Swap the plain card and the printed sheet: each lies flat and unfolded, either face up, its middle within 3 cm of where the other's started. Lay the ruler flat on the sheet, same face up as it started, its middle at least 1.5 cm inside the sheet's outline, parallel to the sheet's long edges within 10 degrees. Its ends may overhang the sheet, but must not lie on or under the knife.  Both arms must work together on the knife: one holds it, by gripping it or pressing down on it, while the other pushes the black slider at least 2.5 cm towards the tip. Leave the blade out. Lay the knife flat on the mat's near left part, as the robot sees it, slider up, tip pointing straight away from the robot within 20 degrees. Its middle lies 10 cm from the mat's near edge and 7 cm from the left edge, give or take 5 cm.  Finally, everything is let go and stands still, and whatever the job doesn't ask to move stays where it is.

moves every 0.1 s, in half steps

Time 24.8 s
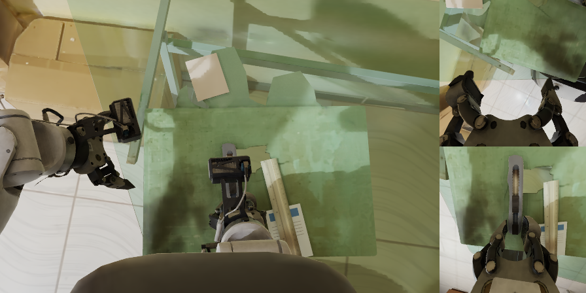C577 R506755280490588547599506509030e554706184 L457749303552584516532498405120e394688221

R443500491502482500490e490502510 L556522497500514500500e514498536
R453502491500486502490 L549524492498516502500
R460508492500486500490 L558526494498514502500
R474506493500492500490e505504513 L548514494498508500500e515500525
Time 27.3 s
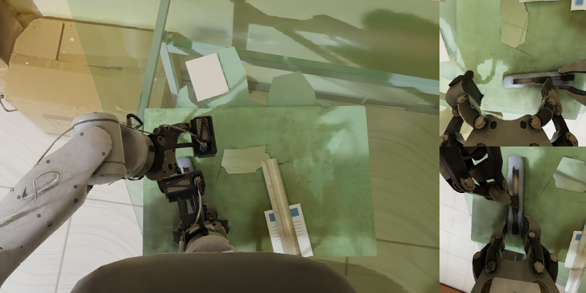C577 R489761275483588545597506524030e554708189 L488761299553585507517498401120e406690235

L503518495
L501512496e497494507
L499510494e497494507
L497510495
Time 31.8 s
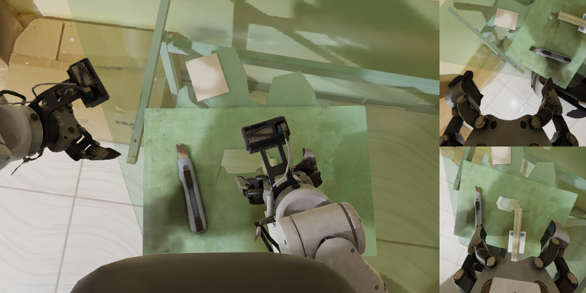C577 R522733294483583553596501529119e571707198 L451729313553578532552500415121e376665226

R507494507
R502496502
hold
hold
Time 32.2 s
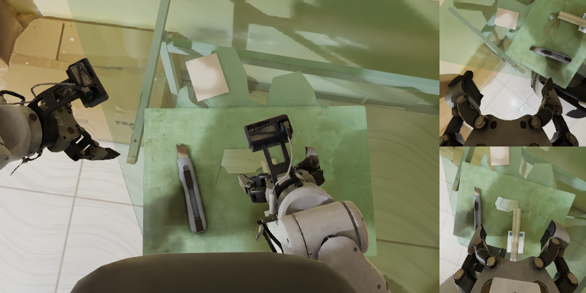C577 R523733294483583553596501529119e572707198 L450729313553578532552500415121e376665226

hold
hold
hold
hold
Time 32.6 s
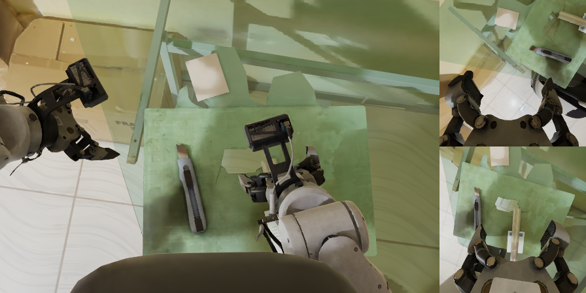C577 R523732295483583553596501529119e572707198 L450729313553578532552500415121e376665226

hold
hold
hold
hold
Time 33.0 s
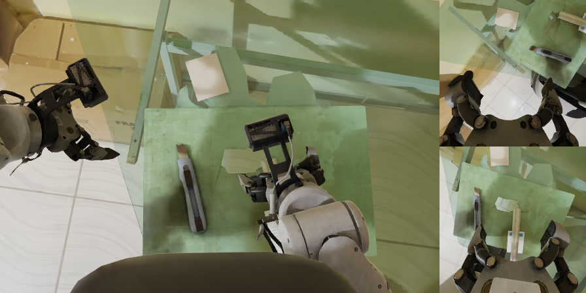C577 R523732295483583553596501529119e572707198 L450729313553578532552500415121e376665226

done
